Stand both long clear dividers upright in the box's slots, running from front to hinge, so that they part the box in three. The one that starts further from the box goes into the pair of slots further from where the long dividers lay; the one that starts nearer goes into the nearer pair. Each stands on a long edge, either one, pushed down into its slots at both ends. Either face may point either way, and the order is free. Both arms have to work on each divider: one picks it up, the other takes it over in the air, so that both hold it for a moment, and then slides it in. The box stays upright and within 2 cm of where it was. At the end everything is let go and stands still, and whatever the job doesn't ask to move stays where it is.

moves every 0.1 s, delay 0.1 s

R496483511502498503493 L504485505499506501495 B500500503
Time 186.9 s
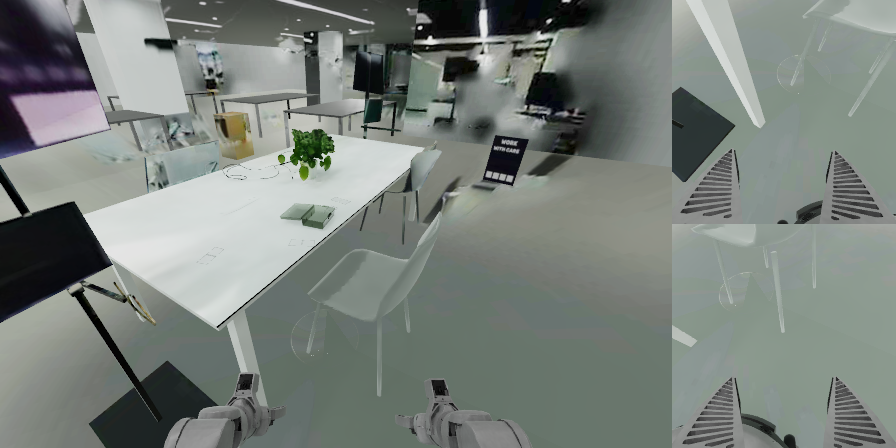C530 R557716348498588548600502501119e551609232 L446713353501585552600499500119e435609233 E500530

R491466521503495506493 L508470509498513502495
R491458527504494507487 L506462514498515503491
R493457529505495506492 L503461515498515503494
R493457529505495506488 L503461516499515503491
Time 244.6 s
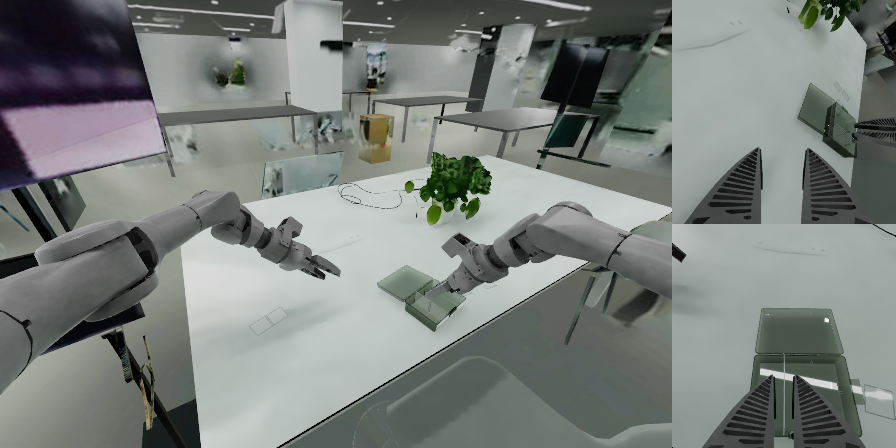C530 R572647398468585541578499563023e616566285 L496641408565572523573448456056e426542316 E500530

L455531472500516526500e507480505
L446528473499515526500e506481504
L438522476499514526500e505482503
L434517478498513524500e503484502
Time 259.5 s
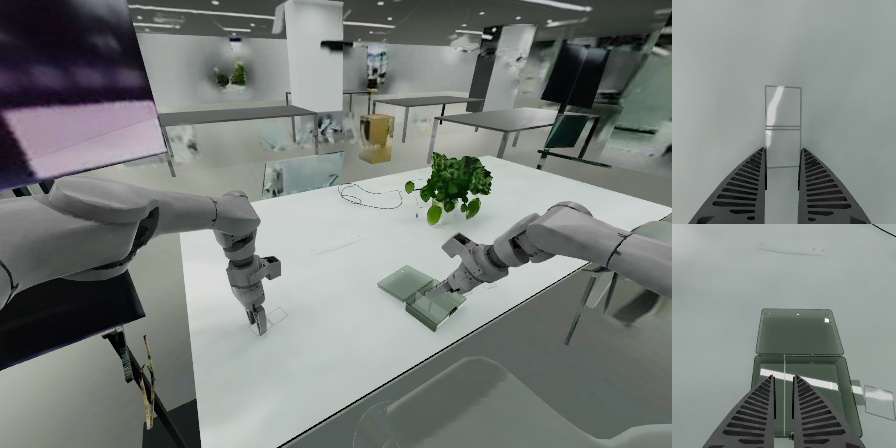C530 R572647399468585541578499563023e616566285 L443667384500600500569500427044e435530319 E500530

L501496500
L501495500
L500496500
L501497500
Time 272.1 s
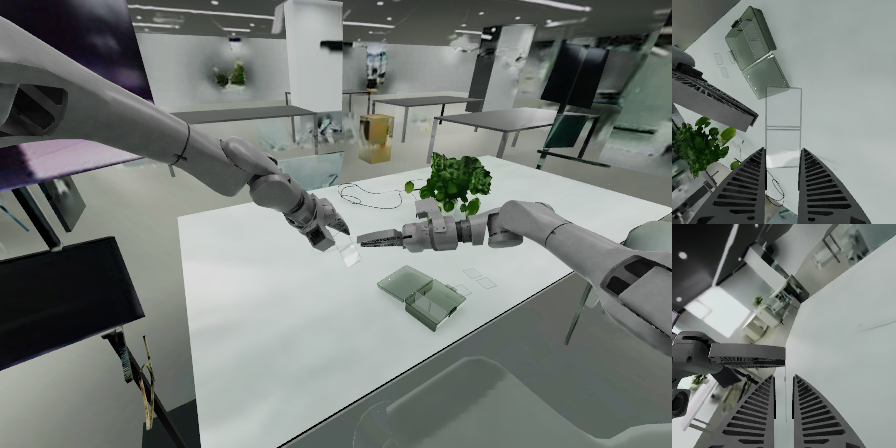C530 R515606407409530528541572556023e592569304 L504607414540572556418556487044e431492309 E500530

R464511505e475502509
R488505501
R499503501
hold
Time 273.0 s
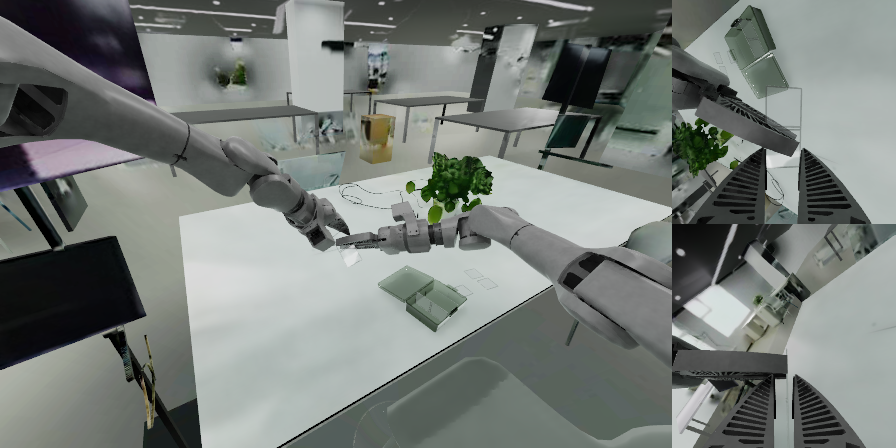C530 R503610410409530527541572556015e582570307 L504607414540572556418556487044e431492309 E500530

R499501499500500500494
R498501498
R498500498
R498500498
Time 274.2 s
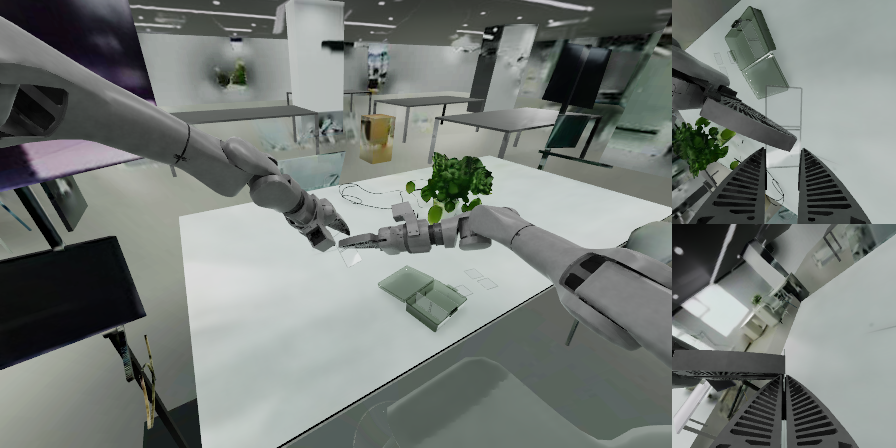C530 R503610410409531528541571557001e582570307 L504607414541572556418556487044e431493309 E500530

R498499499
R499499499 L500499501500500501514
L500499501500500501514
L501499500500500500508
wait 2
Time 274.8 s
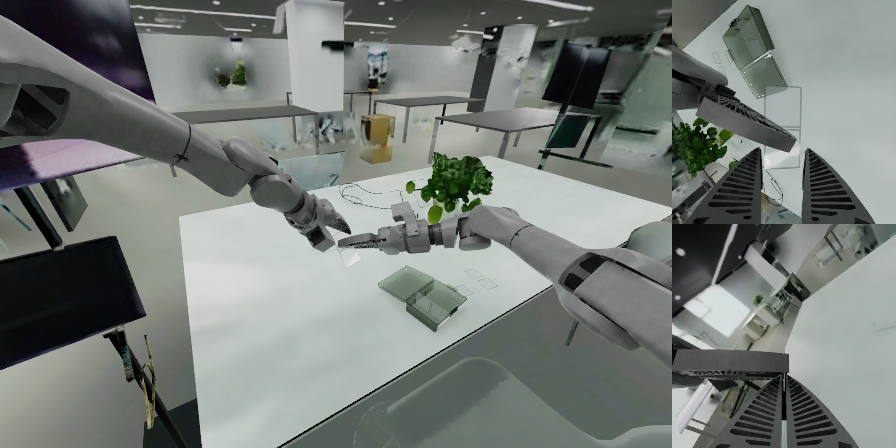C530 R503610410409530527540572556001e582570307 L504607414540573556418555487056e431492309 E500530

hold
hold
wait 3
R511515500501500493499e505498500
R545548500503500477499e518495497
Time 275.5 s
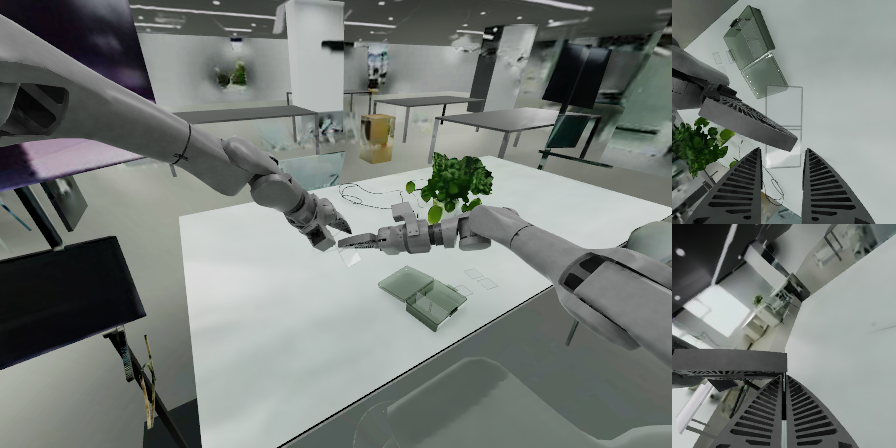C530 R503611410409531527542571556001e584570307 L504607414540572556418555487056e431492309 E500530

R595583500506499458499e534490492
R640588503508500448499e544485487
R595545506506501468499e529489491
R600531503505500470499e528489489
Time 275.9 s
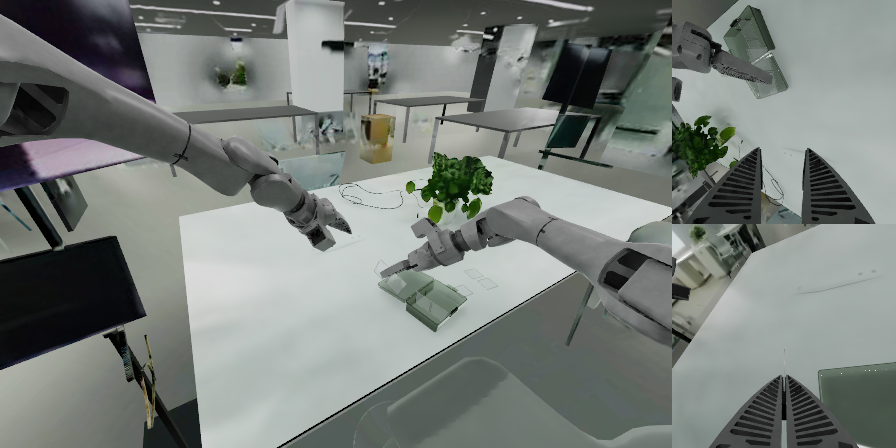C530 R544641410440573532572533560001e596566302 L504607414540572556418555487056e431492309 E500530

R621535500506499462500e531489485
R601519502506500471499e526490486
R543504500503500488499e513495493
R512500501501500497500
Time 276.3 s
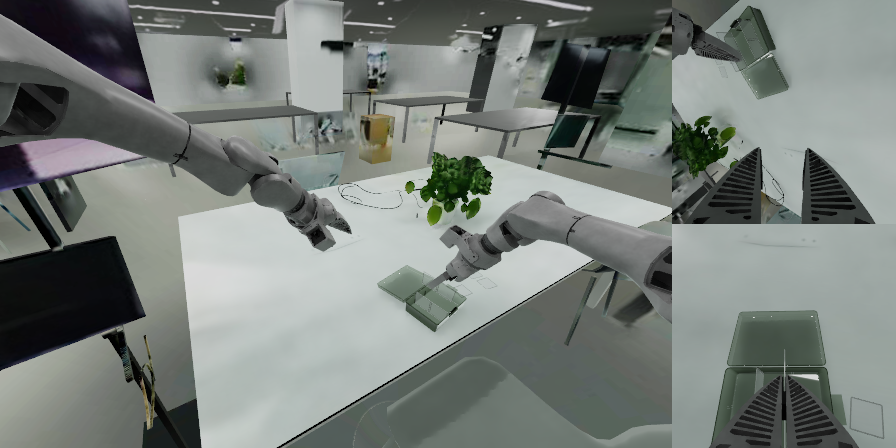C530 R579651410470588537578501562001e605563299 L504607414540572556418555487056e431492309 E500530

R502500501
R502501501
hold
hold
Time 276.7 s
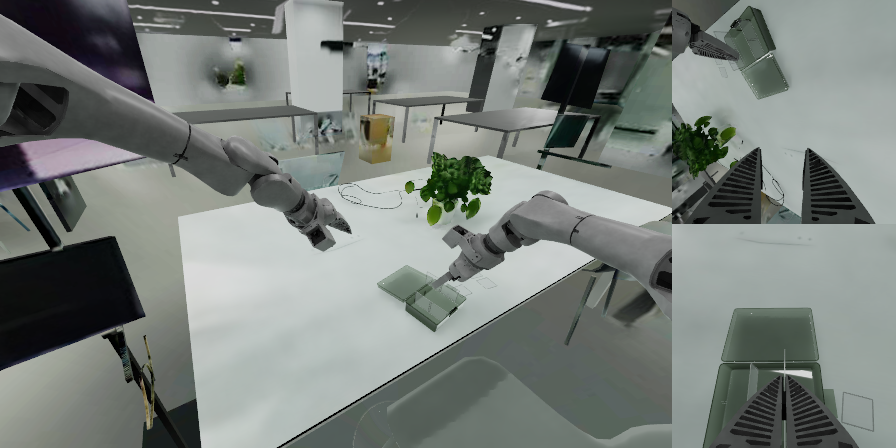C530 R579651410470588537579501562001e605563298 L504607414540572556418555487056e431492309 E500530

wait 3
R500501499
R500502499
R500503499
R501504498
R501505498
R500505498
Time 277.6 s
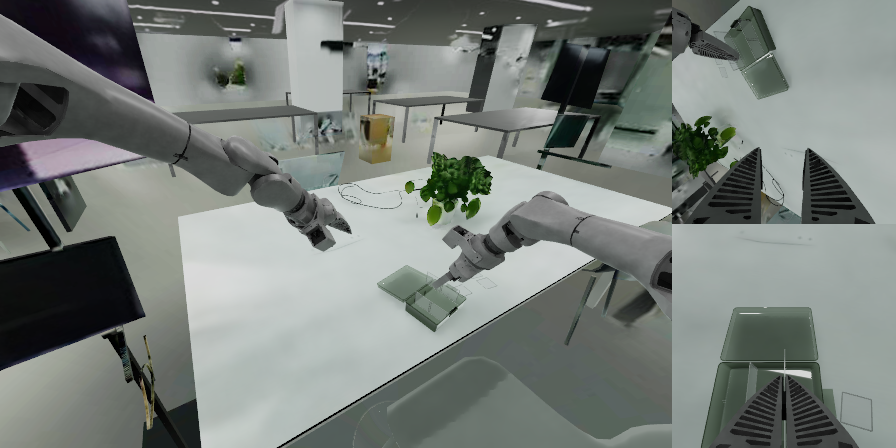C530 R579651410470588537578500562001e606563298 L504607414540572556418556487056e431492309 E500530

R500505498
R500505498
R500504498
R499503498
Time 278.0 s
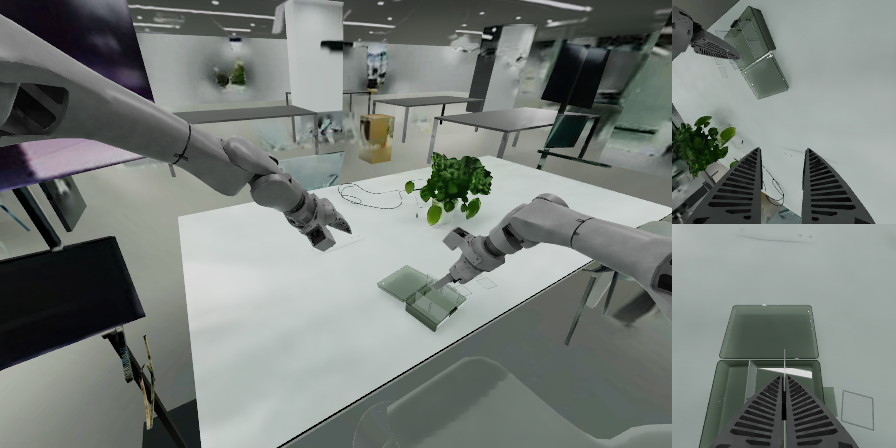C530 R580652410471588537578500562001e606563298 L504607414540572556418556487056e431492309 E500530

R499503499
R499504499
R499504499
R499505499
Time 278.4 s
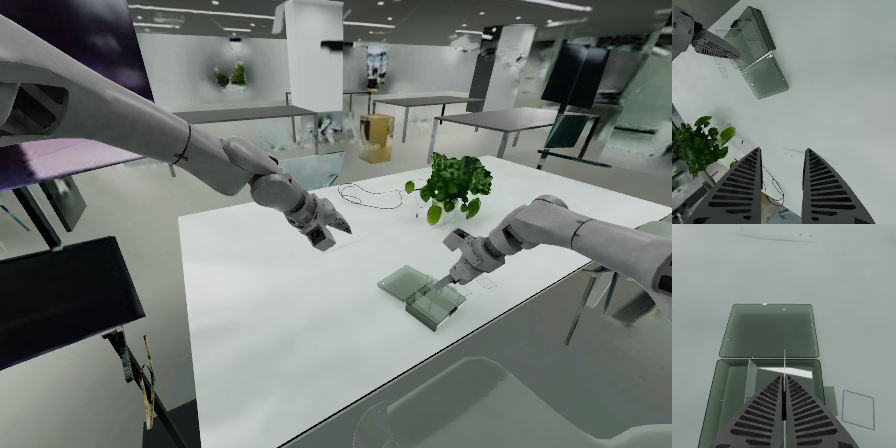C530 R580653410471588537578500563001e606564297 L504607414540572556418556487056e431492309 E500530

R499505500
R500505499
R500505499
R500505499
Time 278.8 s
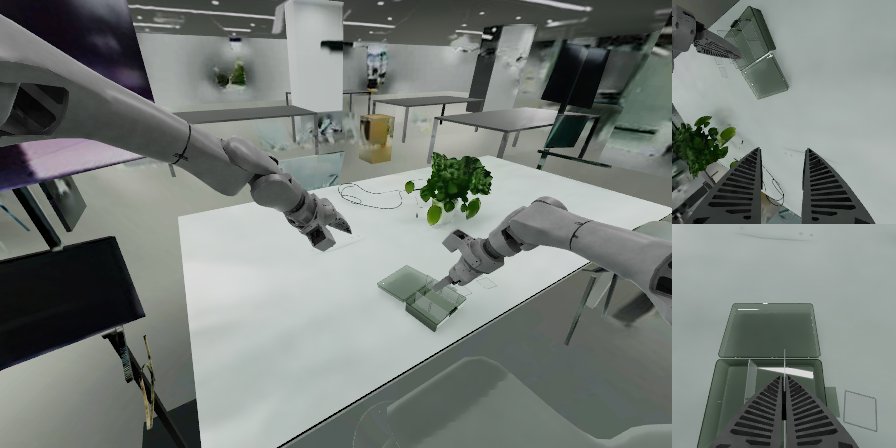C530 R580654410470588537578500563001e605564297 L504607414540572556418556487056e431492309 E500530

R500505499
R500506499
R500506499
R500506499
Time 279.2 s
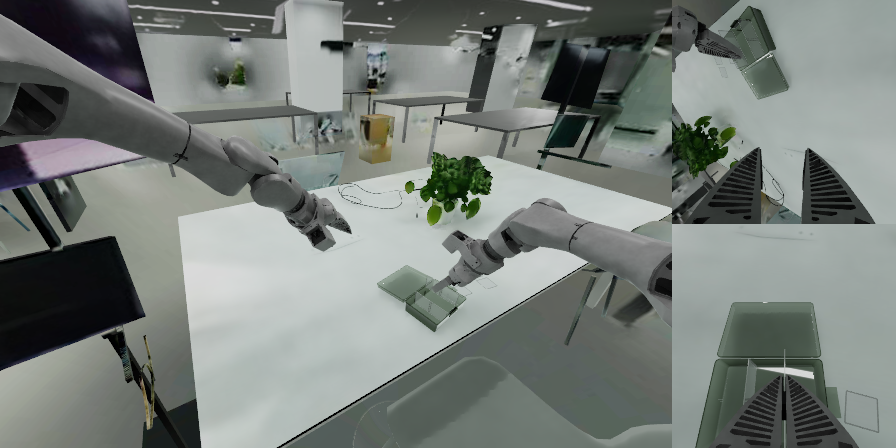C530 R579654410470588537578500562001e605565297 L504607414540572556418556487056e431492309 E500530

R501506499
R501506499
R501505499
R501505499
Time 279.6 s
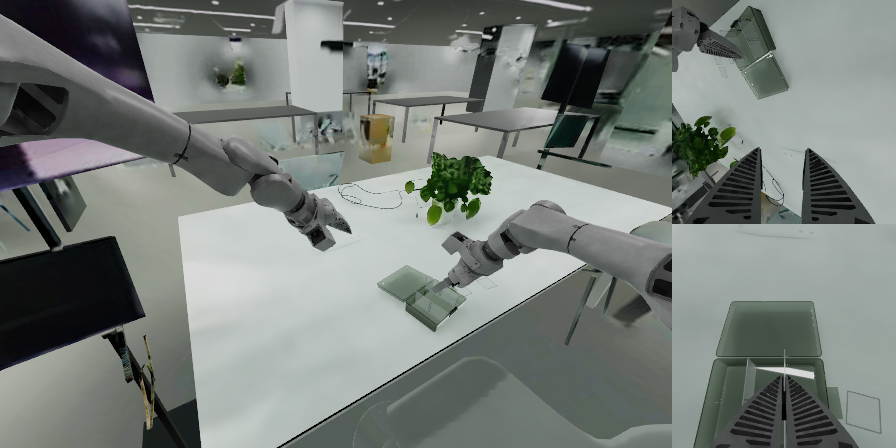C530 R579655410470588537578500562001e605565297 L504607414540572556418556487056e431492309 E500530

R501506498
R500506498
R501506499
R501505499
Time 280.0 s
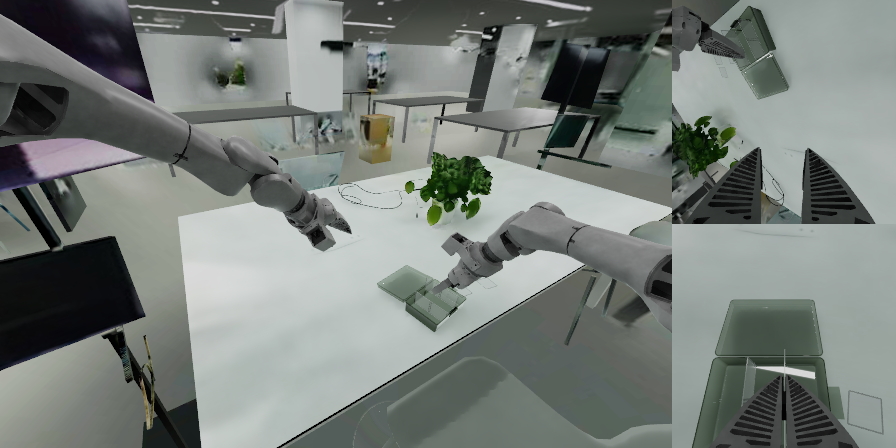C530 R579656410470588537578500562001e604565297 L504607414540572556418556487056e431492309 E500530

R501505499
R501505499
R501506499
R500505498
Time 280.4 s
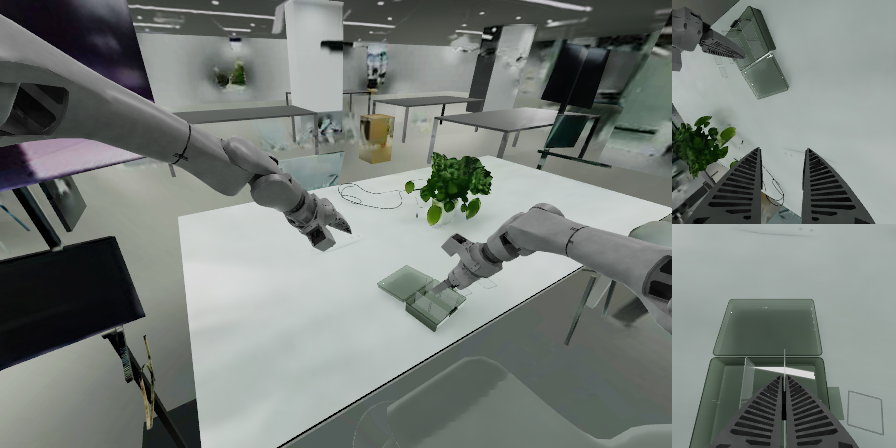C530 R580657410470588537578500562001e604566298 L504607414540572556418556487056e431492309 E500530

R500504498
R500503499
R500503499
R501503499
R501502499
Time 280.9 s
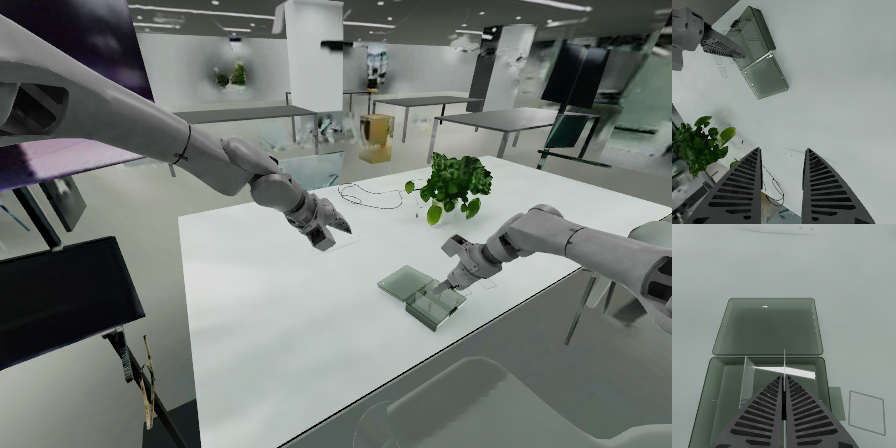C530 R579658410470588537578500562001e604566298 L504607414540572556418556487056e431492309 E500530

hold
hold
R501502499
R501503499
R501503499501501500500
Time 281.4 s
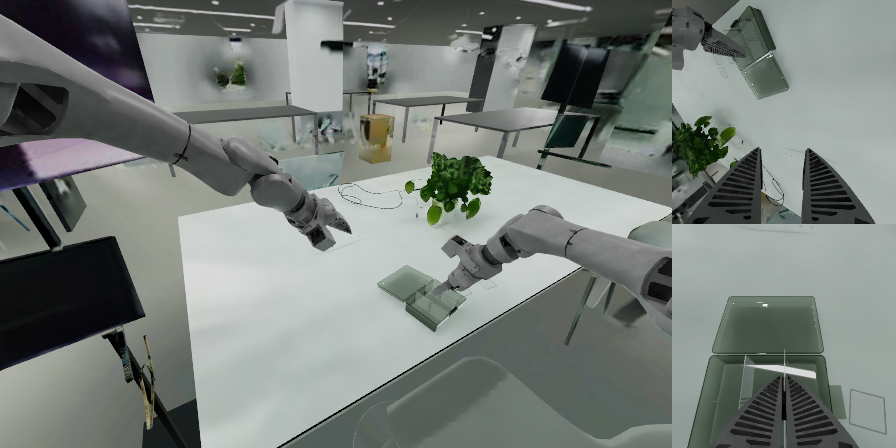C530 R580658409470588537578500562001e604566297 L504607414540572556418556487056e431492309 E500530

R501502500
R499501500
R498502500
R499502500
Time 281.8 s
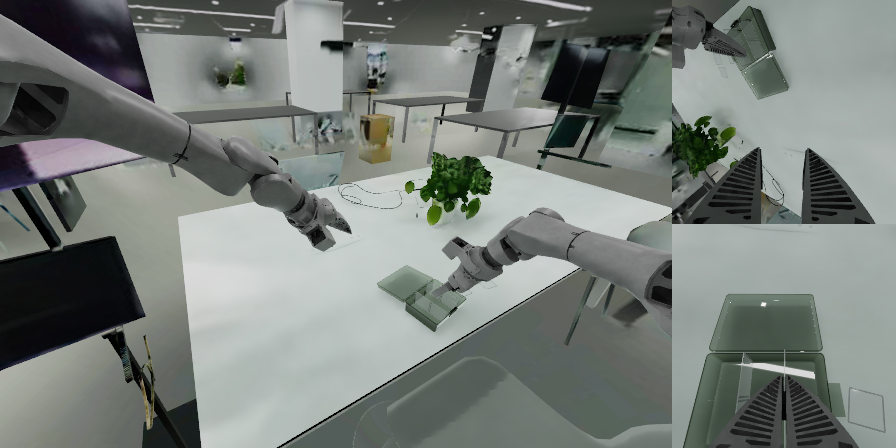C530 R580659409471588538578499562001e605567296 L504607414540572556418556487056e431492309 E500530

R500500500
hold
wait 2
R500500500499500500500
hold
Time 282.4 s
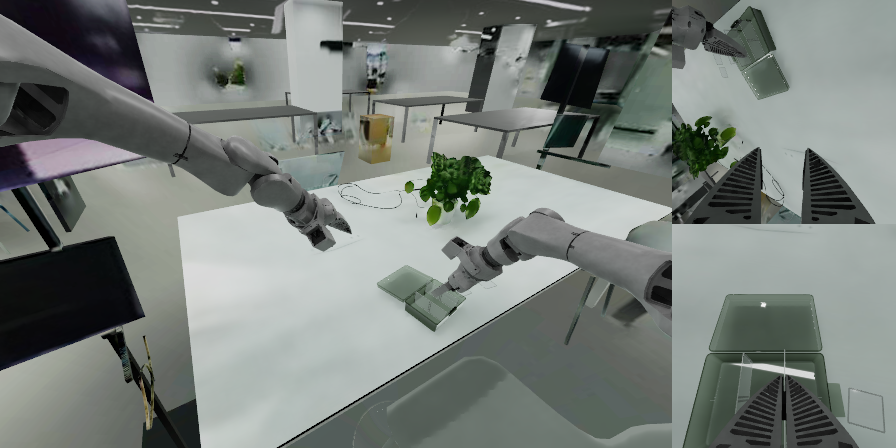C530 R580659410471588538578499562001e605567297 L504607414540572556418556487056e431492309 E500530

hold
R500500500499500499500
hold
R501500500
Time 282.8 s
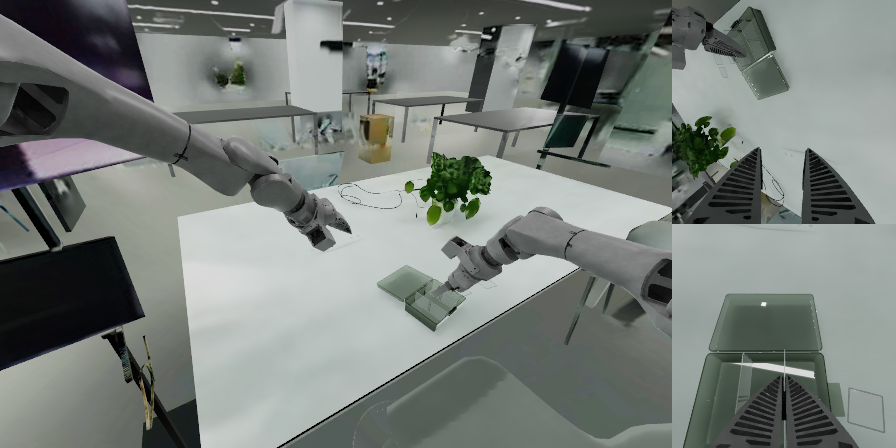C530 R580659410471588537578499562001e604566297 L504607414540572556418556487056e431492309 E500530

hold
hold
R501501501499500499500
hold
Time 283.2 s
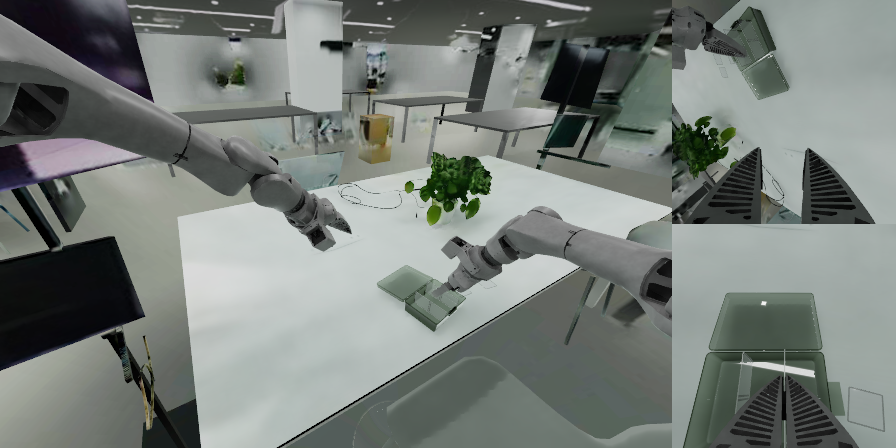C530 R580659410472589537578499562001e604566297 L504607414540572556418556487056e431492309 E500530

hold
R501501501
hold
R500500501499500499500
